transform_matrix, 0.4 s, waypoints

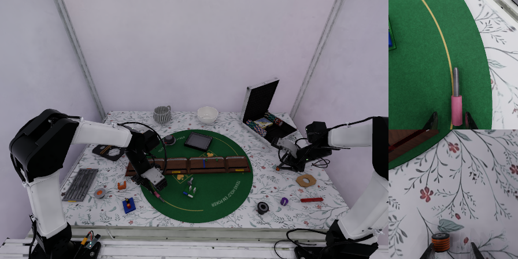R 344 -364 33, 30 44 -85, 86 -51 5, 36. L 214 159 24, -32 -38 -87, -74 67 -2, 28. Camera -167 -1 655, 76 2 -65, 2 -100 0
right matrix: 0.409 0.861 0.302 0.344 0.745 -0.506 0.435 -0.364 0.528 0.046 -0.848 0.033; gripper: 0.036
left matrix: -0.592 -0.739 -0.323 0.214 -0.633 0.674 -0.382 0.159 0.500 -0.021 -0.866 0.024; gripper: 0.028

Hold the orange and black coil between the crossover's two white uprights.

right matrix: 0.436 0.862 0.257 0.332 0.746 -0.506 0.433 -0.357 0.504 0.003 -0.864 0.013; gripper: 0.035
left matrix: -0.567 -0.757 -0.323 0.211 -0.652 0.653 -0.385 0.159 0.503 -0.008 -0.864 0.017; gripper: 0.027
